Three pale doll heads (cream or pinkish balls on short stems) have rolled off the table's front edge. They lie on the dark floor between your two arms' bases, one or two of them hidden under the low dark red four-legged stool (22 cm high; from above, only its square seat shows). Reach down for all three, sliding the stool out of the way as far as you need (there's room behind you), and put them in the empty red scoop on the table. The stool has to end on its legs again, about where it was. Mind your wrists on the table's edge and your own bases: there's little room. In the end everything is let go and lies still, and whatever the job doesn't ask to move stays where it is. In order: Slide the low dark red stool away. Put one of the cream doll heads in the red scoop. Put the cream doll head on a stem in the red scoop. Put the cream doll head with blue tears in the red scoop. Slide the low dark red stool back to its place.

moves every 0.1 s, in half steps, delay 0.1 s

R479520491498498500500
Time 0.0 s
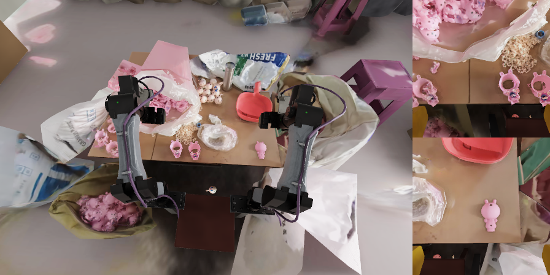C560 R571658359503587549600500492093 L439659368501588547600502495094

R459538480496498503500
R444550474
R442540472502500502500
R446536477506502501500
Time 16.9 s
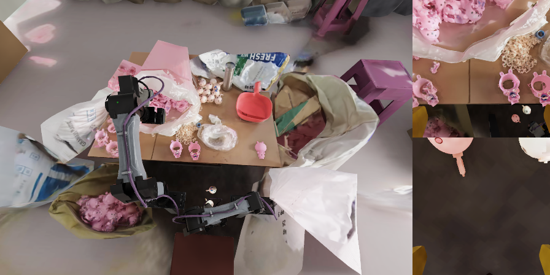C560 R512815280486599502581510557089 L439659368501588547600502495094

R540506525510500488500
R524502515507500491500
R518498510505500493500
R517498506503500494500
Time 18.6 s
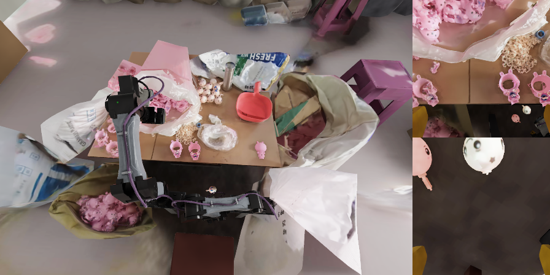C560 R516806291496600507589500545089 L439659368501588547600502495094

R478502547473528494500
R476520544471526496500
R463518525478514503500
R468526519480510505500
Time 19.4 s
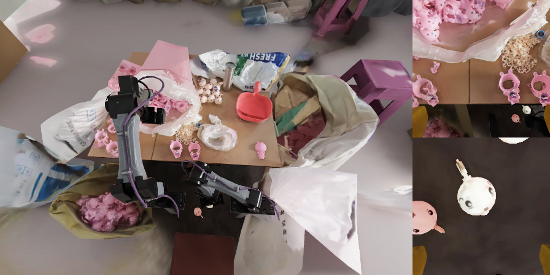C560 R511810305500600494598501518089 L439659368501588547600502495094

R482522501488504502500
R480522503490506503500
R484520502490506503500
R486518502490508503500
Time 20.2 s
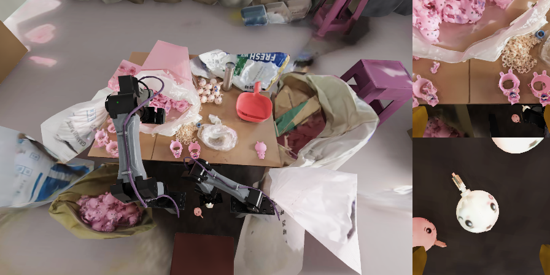C560 R510815308501600490599500513089 L439659368501588547600502495094

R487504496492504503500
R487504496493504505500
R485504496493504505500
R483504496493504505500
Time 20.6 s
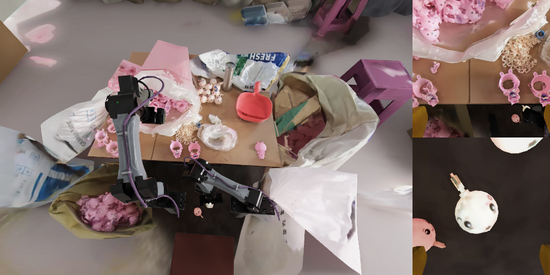C560 R510816308502599490599499513089 L439659368501588547600502495094

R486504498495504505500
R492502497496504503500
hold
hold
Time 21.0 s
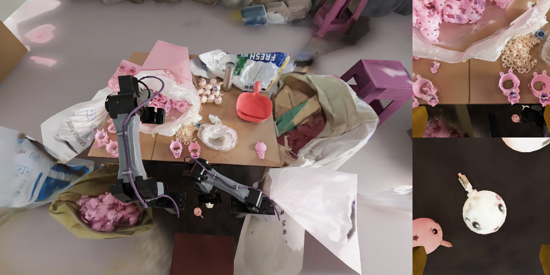C560 R508816307500599487599502511089 L439659368501588547600502495094

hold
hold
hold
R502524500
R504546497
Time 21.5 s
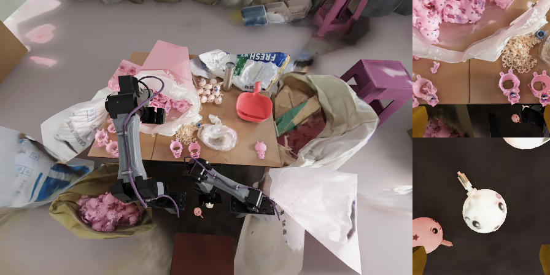C560 R508817307500599487599502510089 L439659368501588547600502495094

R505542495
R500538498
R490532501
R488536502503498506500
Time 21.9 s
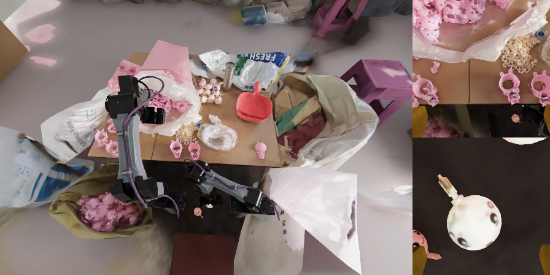C560 R510824306502599486600499509089 L439659368501588547600502495094

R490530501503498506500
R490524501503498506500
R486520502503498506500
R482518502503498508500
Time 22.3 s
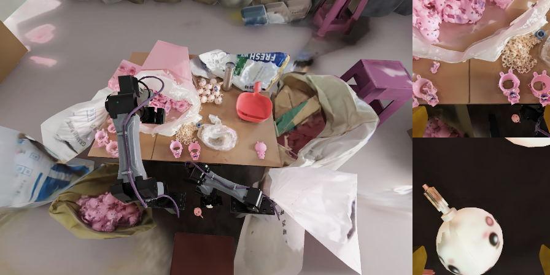C560 R511828306502599485600499509089 L439659368501588547600502495094

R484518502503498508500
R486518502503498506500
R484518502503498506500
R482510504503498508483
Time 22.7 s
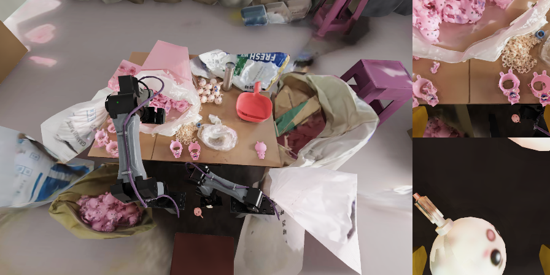C560 R511832306502599485600499509089 L439659368501588547600502495094

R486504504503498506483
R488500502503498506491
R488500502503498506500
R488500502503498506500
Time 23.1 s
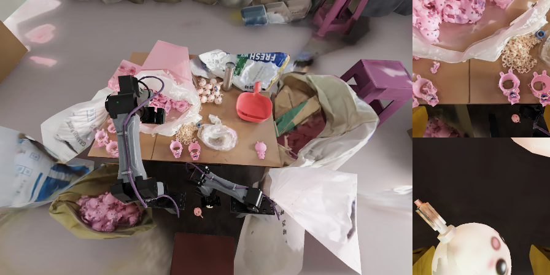C560 R510833306502599485600500509073 L439659368501588547600502495094

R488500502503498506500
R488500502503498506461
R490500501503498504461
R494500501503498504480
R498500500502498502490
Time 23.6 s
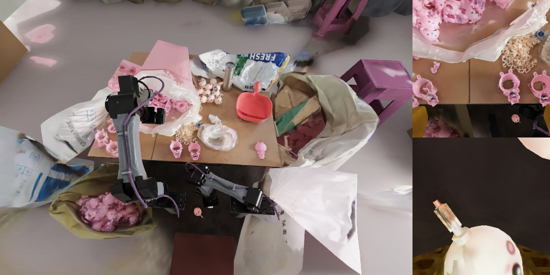C560 R509833306500599486600501509044 L439659368501588547600502495094

R500500500500498500491
R504500499500500498491
R504500499
R504500499
R504500499
R504500499
R504500499
R504500499
R504500497
R504500499
R504500497
R504500497
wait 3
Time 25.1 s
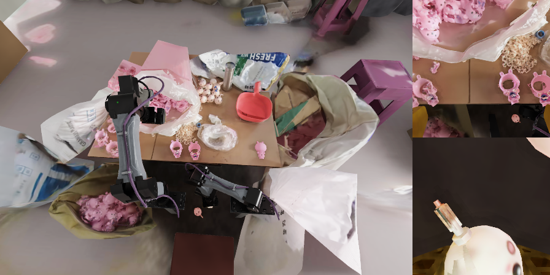C560 R508833306499599487600502509044 L439659368501588547600502495094

hold
hold
hold
R500466502
R499432504
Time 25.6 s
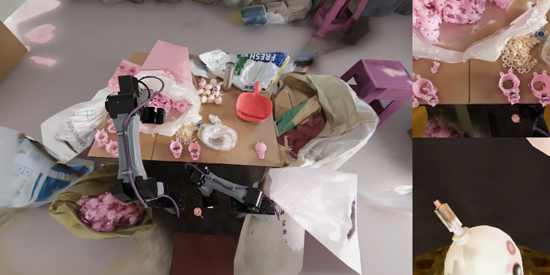C560 R509833306500599486600502509044 L439659368501588547600502495094

R493386507502500502490
R466356519505500509490
R445344524510502513490
R446344522510502513490
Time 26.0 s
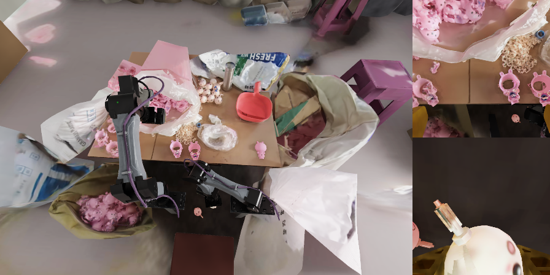C560 R512816304503599485600499509044 L439659368501588547600502495094

R461346513509502509490
R477348507508504503490
R485348506510504501490
R487348508512504498490
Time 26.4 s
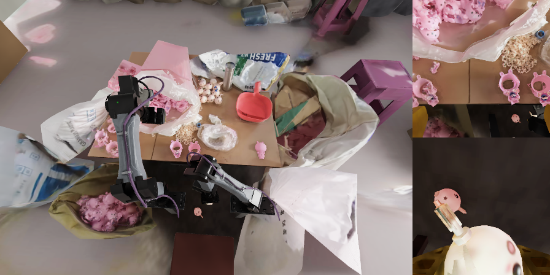C560 R505792305497599488600504509044 L439659368501588547600502495094

R495354511514506496490
R504360514513506494490
R516368516515506490490
R523374517514504488490
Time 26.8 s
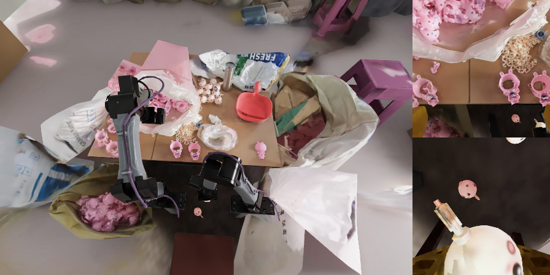C560 R502771306494600493599507508043 L439659368501588547600502495094

R531376520514504486490
R532376526514504488490
R530370538517504490490
R529364548519504491490
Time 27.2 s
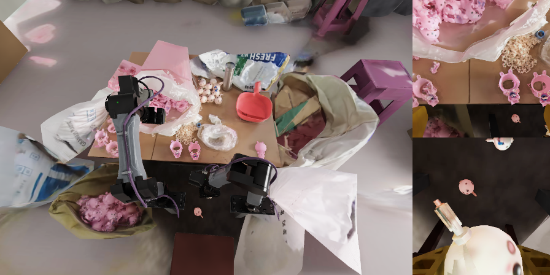C560 R504750308497600498600504506043 L439659368501588547600502495094

R541360563521504493490
R552360571521502491490
R566366582521500491490
R571370587521496491490
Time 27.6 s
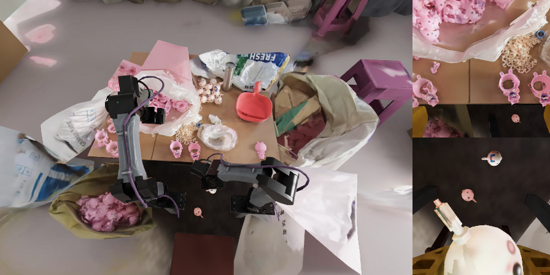C560 R507730316497600506600503501043 L439659368501588547600502495094

R570388585519494491490
R566402582519492493490
R557418577517490494490
R553426575518490496490
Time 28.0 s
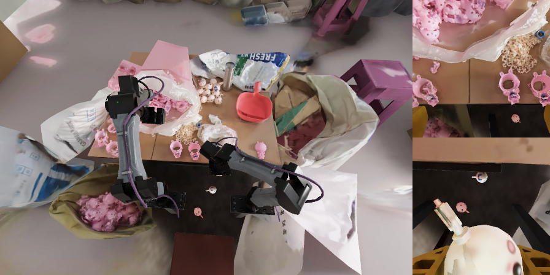C560 R517715328500599511600500498043 L439659368501588547600502495094

R546430580520490499490
R544432585522490501490
R545436589522492501490
R543440593522492499490
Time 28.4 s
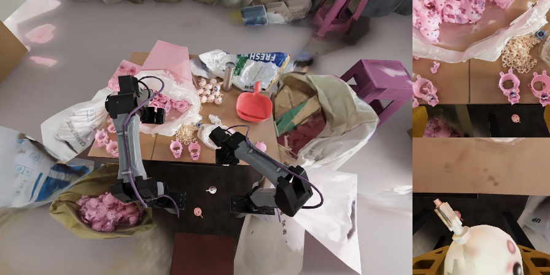C560 R524708339501599515600499497043 L439659368501588547600502495094

R543444593520492499490
R542452595520490497490
R542456597520492497490
R540458597520492499490
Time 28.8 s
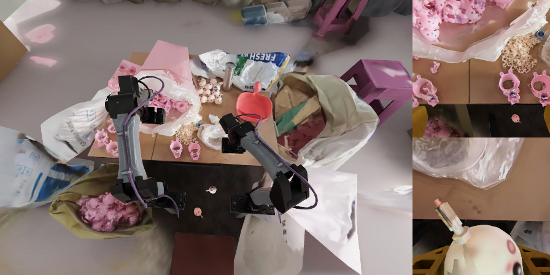C560 R531702351502598519600499496043 L439659368501588547600502495094

R538460602522492499490
R539460606522492501490
R538460610525492503490
R536462612525494503490
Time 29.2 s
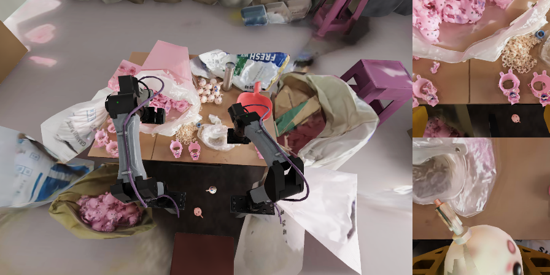C560 R539700362504598520600497496043 L439659368501588547600502495094

R534464616527494504490
R533464621529494504490
R535464622529494504490
R536464624531494504490
